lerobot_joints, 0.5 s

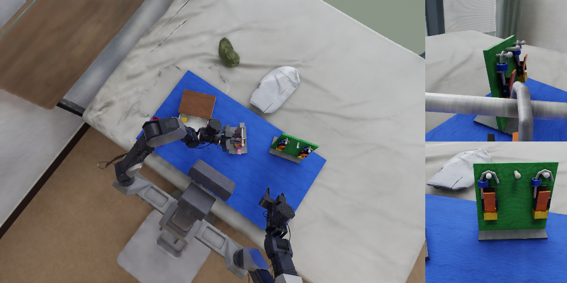R joints 22 59 -28 -10 -13 -2, 291 -276 258, 68 13 -72, 19 -98 0, 60. L joints -37 115 -61 -46 -14 18, 415 -25 197, 49 -78 -39, -82 -57 11, 18. Camera 208 -14 1204, 13 9 -99, 55 -83 -1
{"right_j1.pos": 21.9, "right_j2.pos": 59.3, "right_j3.pos": -27.8, "right_j4.pos": -10.1, "right_j5.pos": -13.2, "right_j6.pos": -2.0, "right_grip.pos": 63, "left_j1.pos": -37.3, "left_j2.pos": 115.0, "left_j3.pos": -61.3, "left_j4.pos": -46.3, "left_j5.pos": -14.3, "left_j6.pos": 17.9, "left_grip.pos": 19}

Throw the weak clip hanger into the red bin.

{"right_j1.pos": 21.9, "right_j2.pos": 59.3, "right_j3.pos": -27.8, "right_j4.pos": -10.1, "right_j5.pos": -13.2, "right_j6.pos": -2.0, "right_grip.pos": 64, "left_j1.pos": -47.0, "left_j2.pos": 113.6, "left_j3.pos": -54.0, "left_j4.pos": -52.6, "left_j5.pos": -4.1, "left_j6.pos": 16.3, "left_grip.pos": 0}
